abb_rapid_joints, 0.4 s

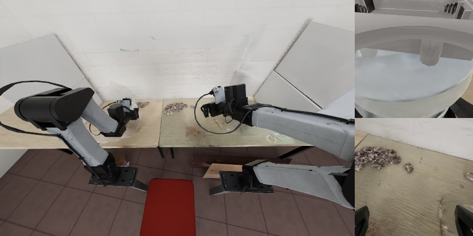R joints 20 70 37 -4 -3 -2, 338 -166 151, 73 33 -60, 41 -91 0, 98. L joints 2 103 19 62 -3 0, 387 320 61, 93 7 -37, 7 -100 -1, 66. Camera -87 -13 569, 63 4 -78, 4 -100 -2
T_ROB_R: MoveAbsJ [20.2,70.4,37.5,-4.1,-3.1,-2.4], vmax, fine, tool0;
T_ROB_R: g_MoveTo 97.6;
T_ROB_L: MoveAbsJ [1.9,102.5,18.7,62.0,-2.5,-0.3], vmax, fine, tool0;
T_ROB_L: g_MoveTo 65.7;

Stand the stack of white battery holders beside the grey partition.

T_ROB_R: g_MoveTo 98.2;
T_ROB_L: MoveAbsJ [10.8,101.9,19.0,61.8,-2.1,-0.2], vmax, fine, tool0;
T_ROB_L: g_MoveTo 50.4;
